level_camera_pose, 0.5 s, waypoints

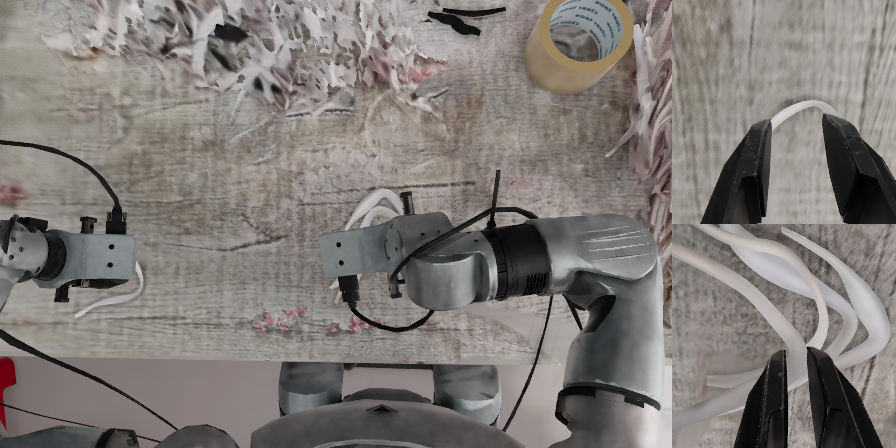R 5 655 56, -18 98 9, -13 -11 99, 10. L -337 639 31, 24 97 -5, 1 -5 -100, 27. Camera 704, -9 99 13, 100 9 0
R501664264482598509487489599010 L416660258524597495501495400027

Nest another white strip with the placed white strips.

R501663265482598510487487598000 L415661256525597492586475457027
